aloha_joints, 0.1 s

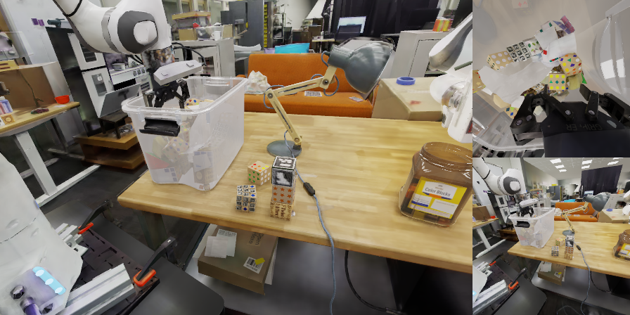R joints -16 0 32 -143 8 152 -71, 486 143 227, 13 9 -99, -97 20 -11, 81. Camera -1 -468 486, 70 52 -49, 57 -82 -5
[-0.287, 0.007, 0.563, -2.499, 0.133, 2.661, -1.231, 0.92]

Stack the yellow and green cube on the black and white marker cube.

[-0.280, 0.080, 0.563, -2.465, 0.092, 2.717, -1.203, 0.92]
